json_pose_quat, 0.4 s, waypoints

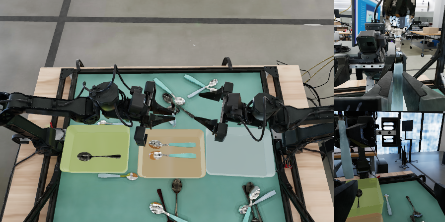R 54 -105 292, 23 97 -1, 97 -23 -4, 80. L 0 -15 343, -15 -99 1, -99 15 1, 9. Camera -290 -16 1016, 42 2 -91, 0 -100 -2
{"right": {"position": [0.054, -0.105, 0.292], "rotation": [0.450, -0.565, -0.429, -0.542], "gripper": 0.080}, "left": {"position": [0.000, -0.015, 0.343], "rotation": [0.541, 0.461, -0.532, 0.461], "gripper": 0.009}}

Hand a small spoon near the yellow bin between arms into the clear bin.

{"right": {"position": [0.000, -0.059, 0.298], "rotation": [0.498, -0.501, -0.499, -0.502]}, "left": {"rotation": [0.541, 0.460, -0.531, 0.462], "gripper": 0.000}}
